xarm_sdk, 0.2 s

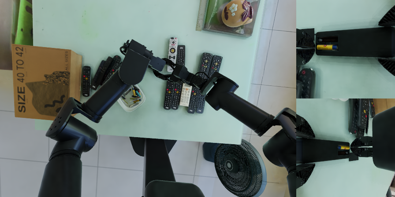R 405 66 22, 28 77 -57, 94 -34 0, 51. L 447 210 36, 8 24 -97, -94 34 1, 0. Camera 330 112 788, -13 -2 -99, 10 -100 0
right.set_servo_cartesian([404.9, 66.1, 22.1, -179.6, -55.1, 69.7])
right.set_gripper_position(413)
left.set_servo_cartesian([447.1, 209.6, 36.1, 179.6, 14.4, -109.8])
left.set_gripper_position(0)

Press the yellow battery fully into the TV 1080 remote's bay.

right.set_servo_cartesian([404.6, 66.3, 22.2, -179.6, -55.1, 69.7])
right.set_gripper_position(79)
left.set_servo_cartesian([447.0, 204.0, 42.4, 179.9, 14.4, -109.9])
